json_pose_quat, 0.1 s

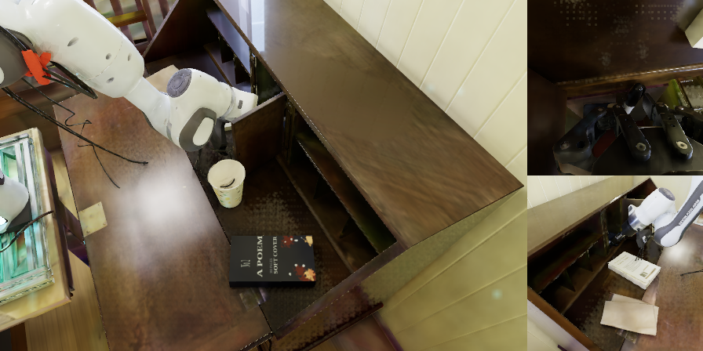R 746 -84 19, 67 6 -74, 4 99 12, 34. Camera 435 -695 778, 24 50 -84, 90 -43 0
{"arm": {"position": [0.746, -0.084, 0.019], "rotation": [0.357, 0.041, 0.932, 0.046], "gripper": 0.034}}

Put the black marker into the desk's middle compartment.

{"arm": {"position": [0.693, -0.081, 0.019], "rotation": [0.358, 0.040, 0.932, 0.045], "gripper": 0.033}}
